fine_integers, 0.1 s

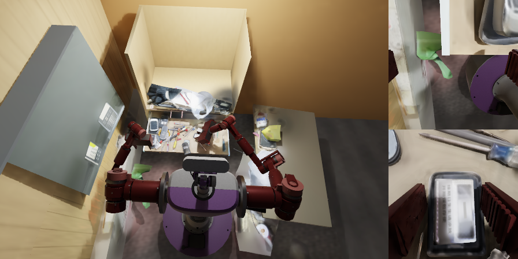R 503 29 23, 17 53 -83, 96 -29 1, 44. L 377 405 47, 0 -1 -100, 1 -100 1, 92. Camera -189 33 1349, 49 2 -87, 5 -100 1
50252,2888,2267,-21796,-16169,-6747,4378,37721,40469,4747,31354,214,-48,9200

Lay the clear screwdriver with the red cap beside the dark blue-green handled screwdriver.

50283,2932,2404,-21845,-16214,-6718,4783,37530,40572,4549,31358,225,-72,9200
